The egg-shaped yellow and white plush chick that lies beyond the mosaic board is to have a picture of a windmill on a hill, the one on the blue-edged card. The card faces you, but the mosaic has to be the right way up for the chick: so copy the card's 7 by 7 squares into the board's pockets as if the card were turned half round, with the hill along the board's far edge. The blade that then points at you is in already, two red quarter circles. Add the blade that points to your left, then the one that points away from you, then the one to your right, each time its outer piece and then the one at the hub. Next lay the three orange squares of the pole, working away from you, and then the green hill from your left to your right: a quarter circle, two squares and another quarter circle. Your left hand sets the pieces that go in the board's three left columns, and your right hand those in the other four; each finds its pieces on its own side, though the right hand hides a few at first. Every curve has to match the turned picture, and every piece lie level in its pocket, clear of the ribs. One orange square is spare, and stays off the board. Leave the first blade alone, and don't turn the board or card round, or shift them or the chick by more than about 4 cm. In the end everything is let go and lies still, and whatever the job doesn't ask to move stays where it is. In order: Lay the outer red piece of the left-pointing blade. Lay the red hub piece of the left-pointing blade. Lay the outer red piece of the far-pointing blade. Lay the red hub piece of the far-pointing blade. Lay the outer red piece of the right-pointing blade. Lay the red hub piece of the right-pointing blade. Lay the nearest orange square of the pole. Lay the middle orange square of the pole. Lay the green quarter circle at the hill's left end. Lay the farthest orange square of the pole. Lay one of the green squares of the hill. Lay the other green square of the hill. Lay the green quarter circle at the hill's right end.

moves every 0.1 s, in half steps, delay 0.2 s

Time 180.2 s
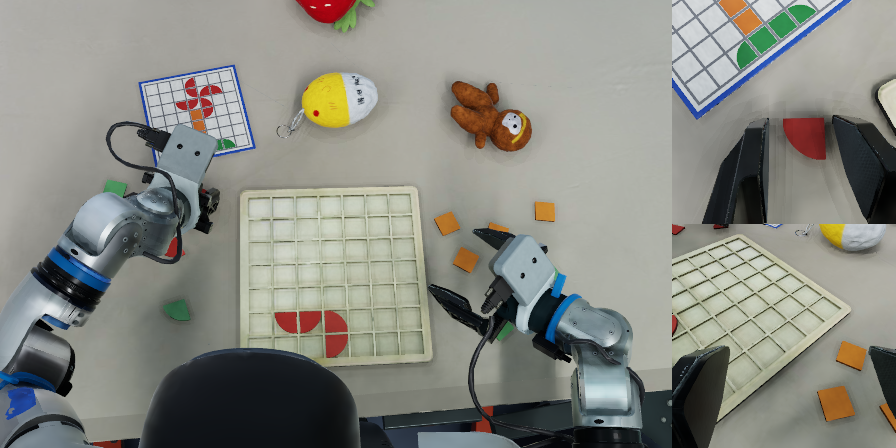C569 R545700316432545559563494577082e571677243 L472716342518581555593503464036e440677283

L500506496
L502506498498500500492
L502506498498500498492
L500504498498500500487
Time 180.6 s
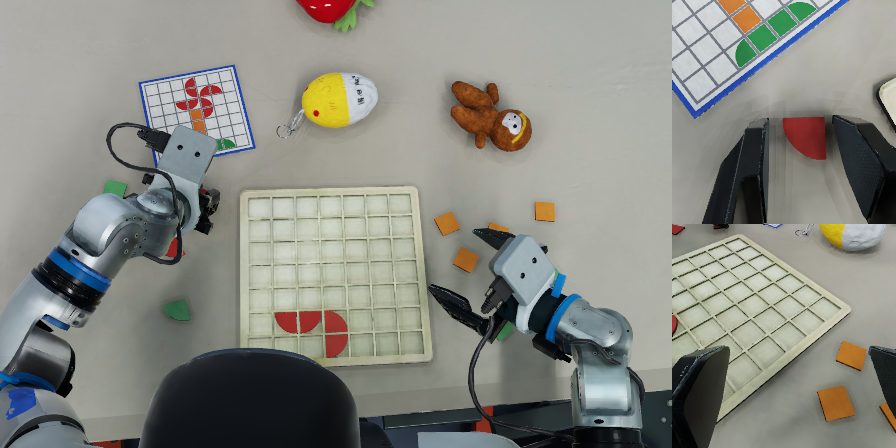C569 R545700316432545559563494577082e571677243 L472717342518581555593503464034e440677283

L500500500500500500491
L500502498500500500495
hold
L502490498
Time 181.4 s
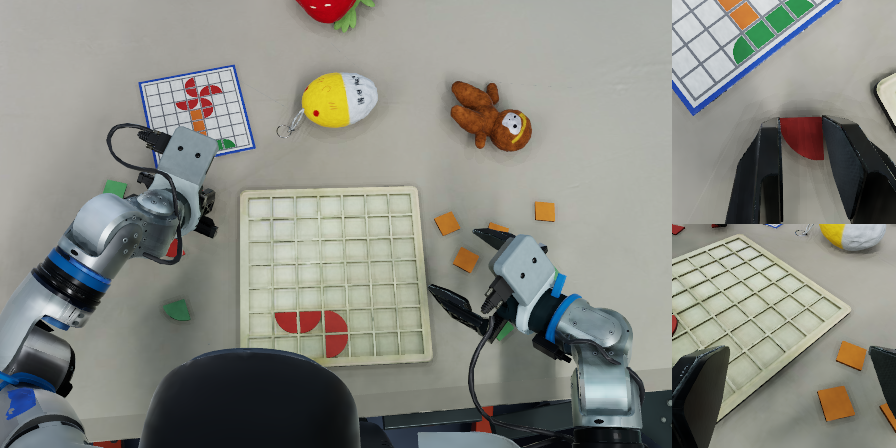C569 R545700316432545559563494577082e571677243 L473716341519582554593503463024e439676283

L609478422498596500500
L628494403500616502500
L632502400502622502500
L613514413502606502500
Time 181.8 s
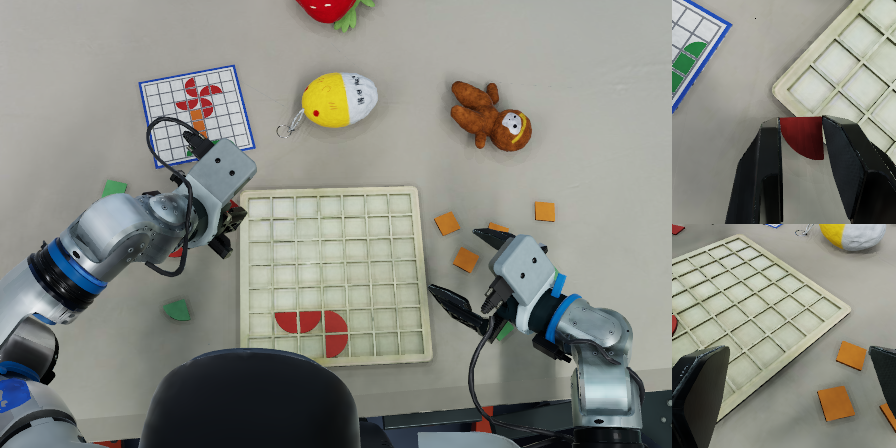C569 R545700316432545559563494577082e571677243 L487709332541581541569502428024e438671285

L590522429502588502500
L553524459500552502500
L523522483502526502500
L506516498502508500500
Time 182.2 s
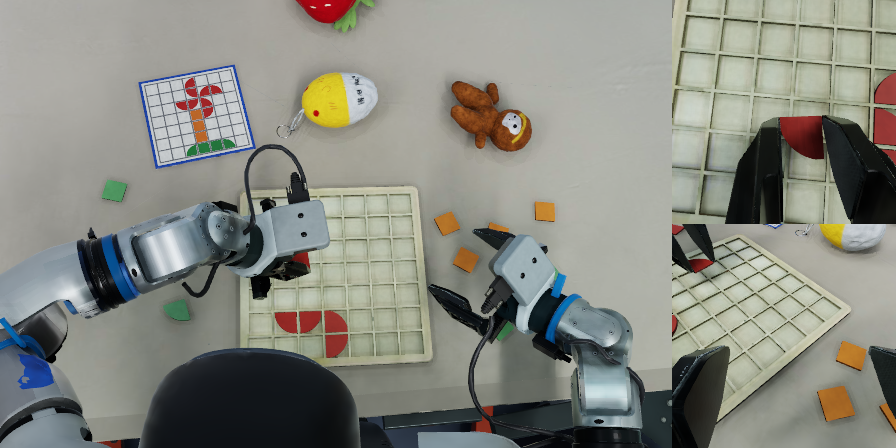C569 R545700316432545559563494577082e571677243 L506711317557581510514502401024e442666290

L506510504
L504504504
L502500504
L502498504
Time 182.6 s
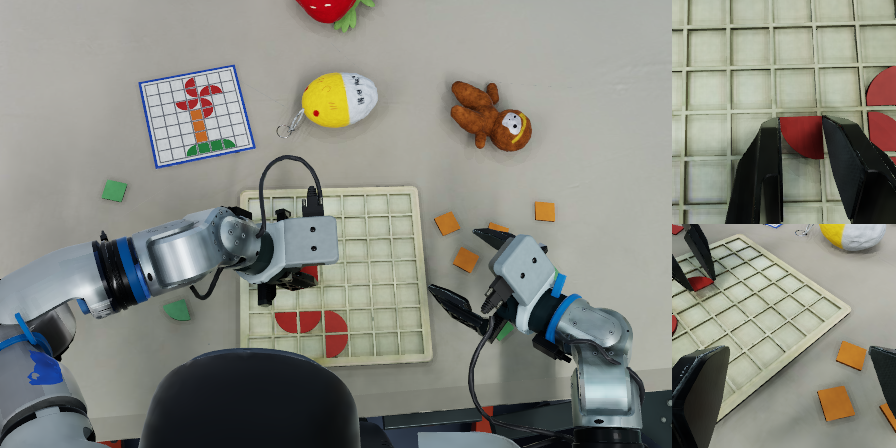C569 R545700316432545559563494577082e571677243 L508714315557582506507503400024e443667291

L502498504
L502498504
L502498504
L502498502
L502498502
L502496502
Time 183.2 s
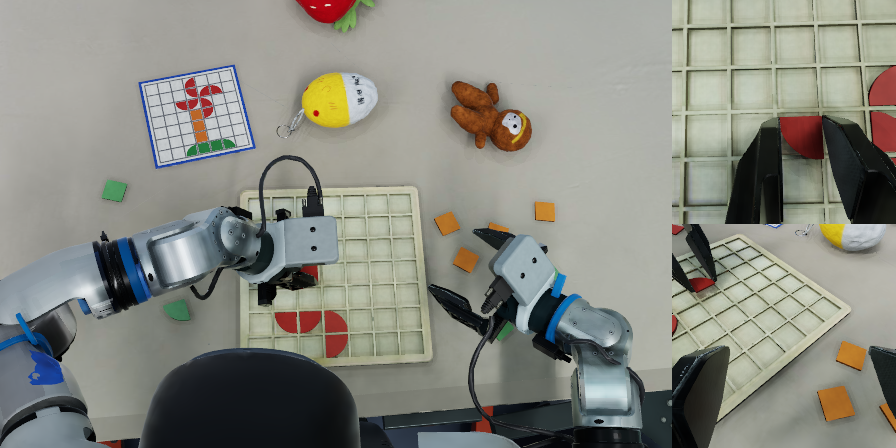C569 R545700316432545559563494577082e571677243 L508714315558582506507503400024e444667291

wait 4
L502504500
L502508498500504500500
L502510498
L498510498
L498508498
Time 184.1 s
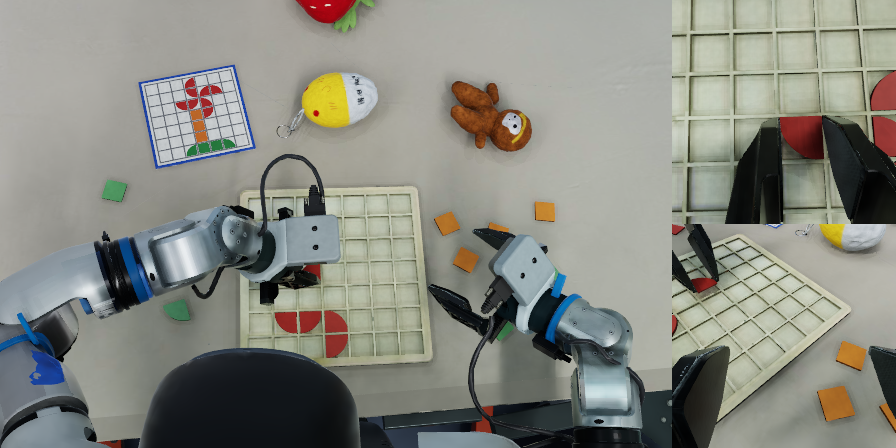C569 R545700316432545559563494577082e571677243 L508714316558581506506503400024e444667291

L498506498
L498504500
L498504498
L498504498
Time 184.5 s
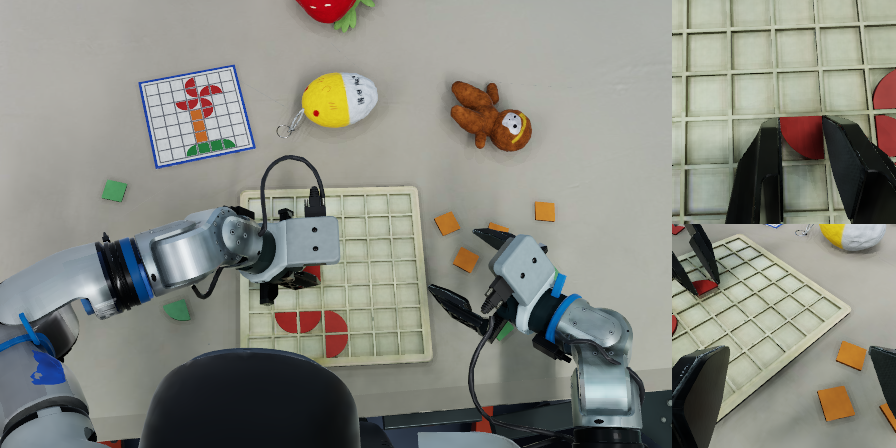C569 R545700316432545559563494577082e571677243 L508715316558581506506503400024e444668291

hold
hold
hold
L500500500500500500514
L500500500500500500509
